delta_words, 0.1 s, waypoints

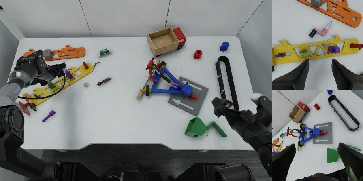R 275 587 191, -11 70 71, 80 49 -36, 90. L -365 741 392, -7 94 32, 86 -10 49, 47. Camera 847, -2 92 40, 100 2 0

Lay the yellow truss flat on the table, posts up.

R away 1 tipaway 0 open 1 L left 26 down 20 near 12 tipnear 4 ccw 5 tipleft 2
